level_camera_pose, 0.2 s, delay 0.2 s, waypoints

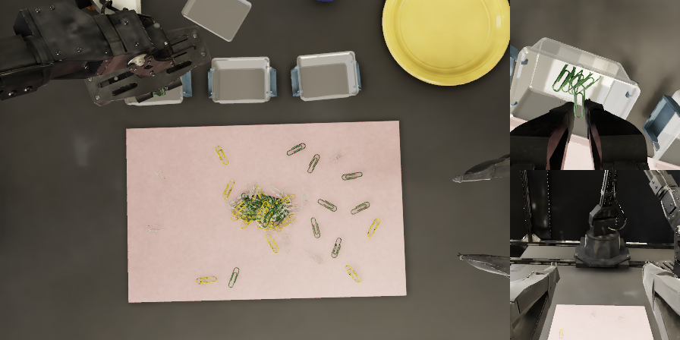R 179 539 -5, -100 -8 -2, -2 -2 100, 62. L -141 823 170, -2 100 -1, 92 2 39, 7. Camera 862, -2 100 7, 100 2 0
R545635249400492498498498600062 L465706292498600499592502539007

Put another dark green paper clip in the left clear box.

R545634249400492498498498600062 L465705294499600499592501539003
